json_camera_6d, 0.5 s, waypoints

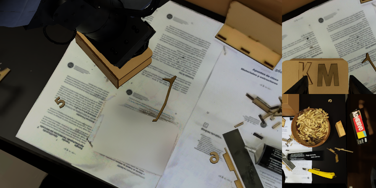R 330 27 537, 18 -5 98, 92 37 -14, 98. L -17 -82 832, 31 11 94, 65 70 -30, 49. Camera 809, -1 -37 -93
{"right": {"position": [0.330, 0.027, 0.537], "rotation": [0.357, -0.927, -0.113, 0.917, 0.370, -0.145], "gripper": 0.098}, "left": {"position": [-0.017, -0.082, 0.832], "rotation": [0.698, -0.702, -0.144, 0.646, 0.703, -0.297], "gripper": 0.049}}

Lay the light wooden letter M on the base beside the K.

{"right": {"position": [0.330, 0.027, 0.537], "rotation": [0.357, -0.927, -0.113, 0.917, 0.371, -0.145], "gripper": 0.098}, "left": {"position": [-0.036, -0.091, 0.776], "rotation": [0.665, -0.713, -0.220, 0.645, 0.698, -0.311], "gripper": 0.098}}
